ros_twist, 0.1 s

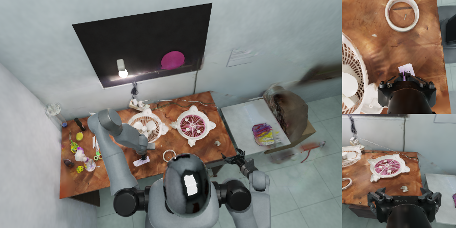R 304 -343 183, 78 22 -58, 28 -96 1, 102. L 344 213 12, 0 0 -100, -100 1 0, 7. Camera -110 46 1399, 50 -2 -86, -6 -100 -1

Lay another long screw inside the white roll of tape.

right_twist: {linear: {x: 0.000, y: 0.000, z: 0.000}, angular: {x: 0.00, y: 0.00, z: 0.00}}
right_gripper: {position: 0.102}
left_twist: {linear: {x: 0.012, y: -0.008, z: 0.017}, angular: {x: -0.02, y: 0.00, z: 0.03}}
left_gripper: {position: 0.006}
